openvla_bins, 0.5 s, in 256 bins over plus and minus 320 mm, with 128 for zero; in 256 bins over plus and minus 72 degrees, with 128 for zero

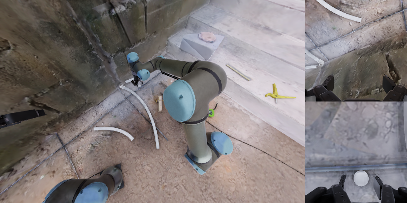R -131 -173 850, 0 39 92, -77 58 -25, 52. L -454 55 316, -16 -9 98, -95 29 -12, 87. Camera 753, 0 -39 -92

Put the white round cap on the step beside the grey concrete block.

128 129 130 128 128 128 153 128 128 128 128 128 128 255
